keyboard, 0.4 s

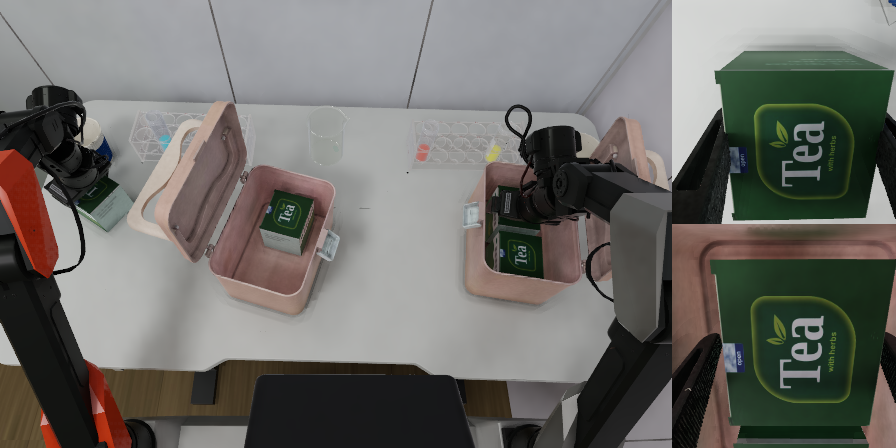R 342 713 385, 5 94 34, 99 0 -15, 87. L -442 717 431, -30 94 19, 53 0 85, 69. Camera 776, 2 89 46, 100 -2 0

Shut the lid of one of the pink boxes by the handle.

R> a3 r57 s23 L> d1 r27 s2 x3
